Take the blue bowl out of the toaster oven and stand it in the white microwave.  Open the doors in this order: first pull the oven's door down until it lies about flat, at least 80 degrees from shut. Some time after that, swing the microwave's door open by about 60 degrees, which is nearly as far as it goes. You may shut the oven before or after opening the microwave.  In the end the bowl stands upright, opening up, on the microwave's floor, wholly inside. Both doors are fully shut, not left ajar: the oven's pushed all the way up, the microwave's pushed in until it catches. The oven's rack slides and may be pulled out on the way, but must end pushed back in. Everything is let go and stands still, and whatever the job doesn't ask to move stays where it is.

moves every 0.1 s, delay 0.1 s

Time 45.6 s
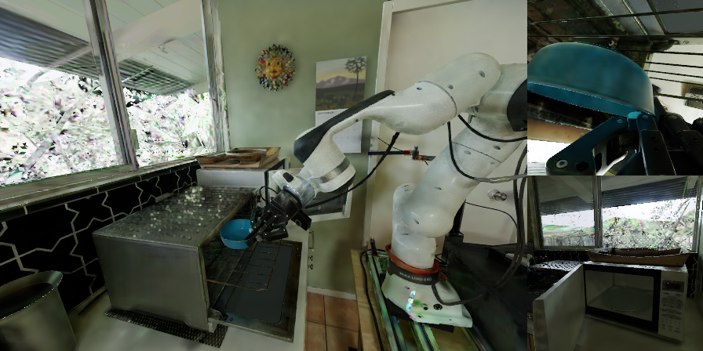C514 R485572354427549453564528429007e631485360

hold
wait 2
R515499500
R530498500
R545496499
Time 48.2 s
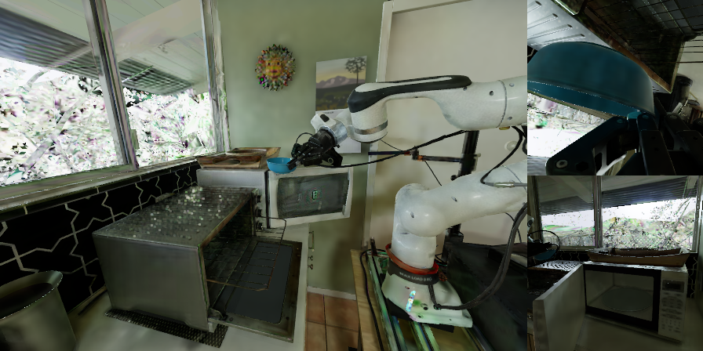C514 R519530402419550469550530419007e665507347

R514493532497503499494e489491499
R513493534497503499494e486488501
R514493540498503499494
R511495532
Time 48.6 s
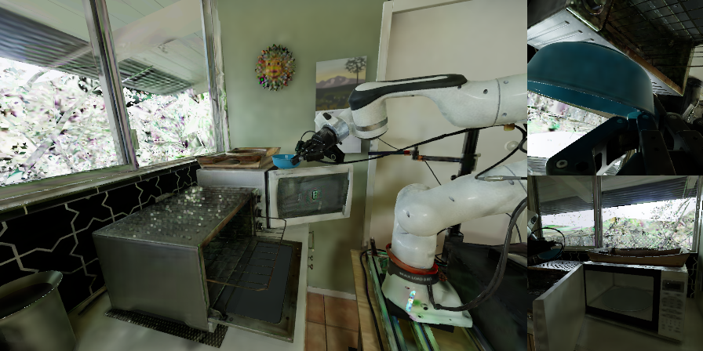C514 R523529411418549472546529416007e663506346

R510495534498501499494
R510496536498501499494
R512496542498502500494
R509496533
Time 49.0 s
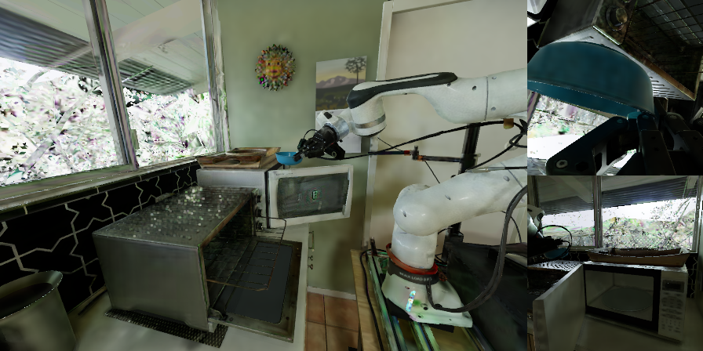C514 R527527424416550476542529414007e659502348

R509497534498501500494
R508498536499501499494
R510498542499501499494
R507498533
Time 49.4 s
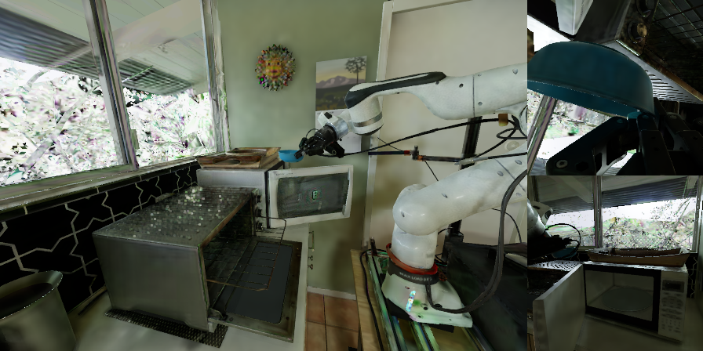C514 R530527436415549480538529412007e656498351

R507499535498500499494
R506500537498501499494
R508500543
R506499534498500500494
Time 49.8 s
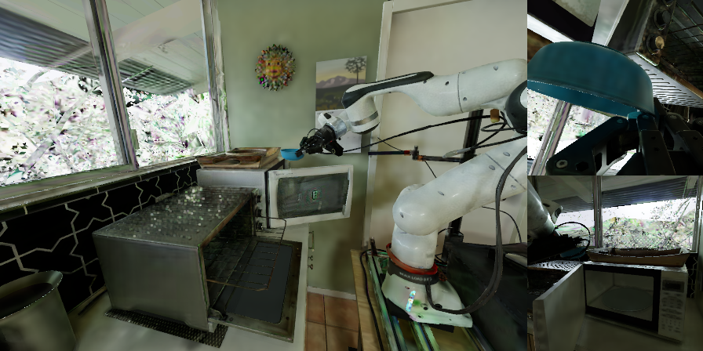C514 R532526446415550482536529411007e652494356

R506500536498500500494
R505500538499501500494
R506499542
R504499533499500500494
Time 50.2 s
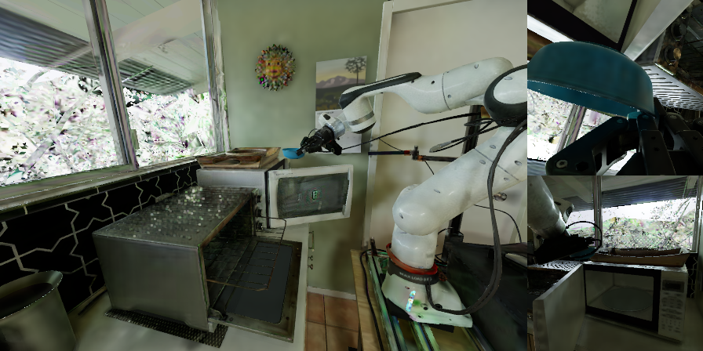C514 R535527458414549485533529410007e648490362

R504499534498500499494
R503499536498500499494
R504499541498500500494
R502499533
